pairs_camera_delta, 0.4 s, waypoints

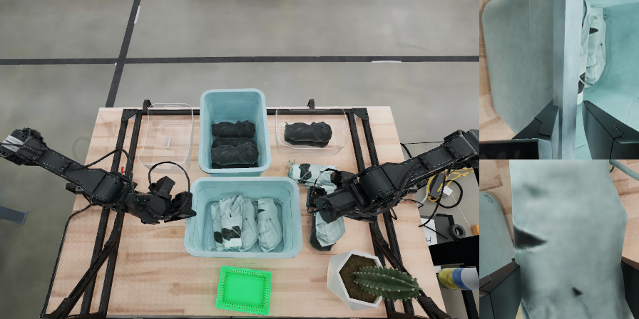R 266 149 778, -11 38 92, 97 23 2, 60. L -142 158 765, 70 30 65, 71 -29 -64, 16. Camera 934, -1 -41 -91

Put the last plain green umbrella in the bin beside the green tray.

R: position x=-14 y=-9 z=-19 rotation rx=+0.0 ry=-1.2 rz=-0.8 grip=-41 | L: grip=-16
